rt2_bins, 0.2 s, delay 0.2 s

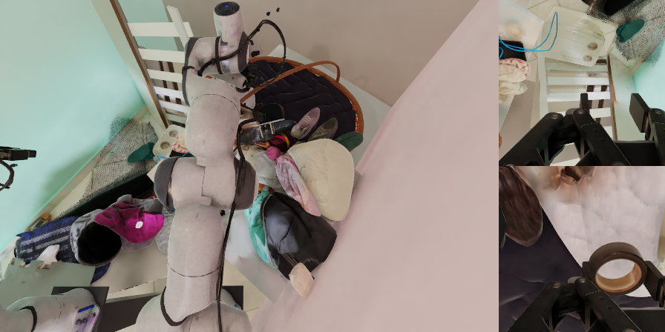R 808 -346 274, 17 -9 -98, 48 88 0, 54. L 422 266 406, 47 -7 -88, 16 99 0, 45. Camera 96 -374 975, 44 0 -90, -1 -100 0

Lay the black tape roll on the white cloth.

0 128 128 123 128 128 128 216 128 128 128 128 128 128 127
